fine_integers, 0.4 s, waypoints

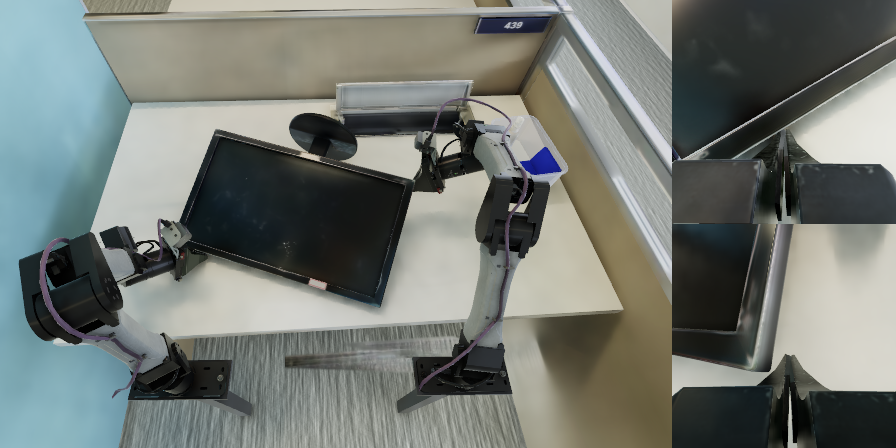R 458 -236 96, 9 86 -50, 98 -18 -13, 0. L 294 311 19, 57 -72 -40, -78 -63 2, 0. Camera -134 -8 870, 52 -3 -85, -2 -100 2
45759,-23641,9601,-17677,-13694,-8907,0,29406,31088,1851,20677,-9740,13413,0

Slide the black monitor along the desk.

41736,-23283,10496,-18002,-13751,-7850,0,33744,32363,3652,19893,-10918,14766,0
